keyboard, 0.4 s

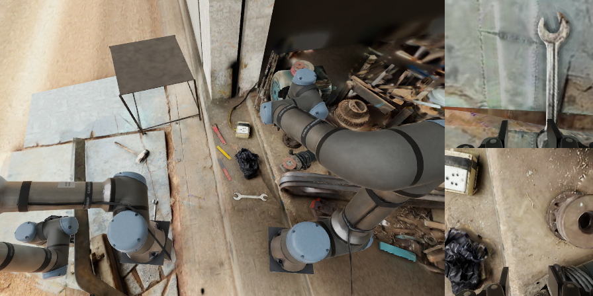R 300 883 624, 0 100 0, 100 0 7, 45. L -737 1243 164, 0 100 0, 96 0 27, 44. Camera 1073, 1 87 50, 100 -2 0

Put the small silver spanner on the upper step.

R> x1 L> d6 f1 w2
